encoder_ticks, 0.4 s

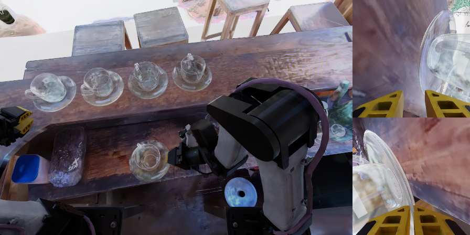R joints 35 128 24 50 -42 55, 179 19 67, -3 80 -60, -13 -60 -79, 2. L joints 57 110 55 -24 51 -13, 290 450 180, 72 -32 -62, 56 -27 79, 20. Camera 57 -1 708, 40 -1 -92, 0 -100 1
2441,3509,2320,2616,1566,2678,2,2693,3300,2676,1774,2628,1897,20

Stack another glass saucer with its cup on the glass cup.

2454,3560,2342,2723,1617,2689,0,2693,3313,2689,1767,2656,1893,20
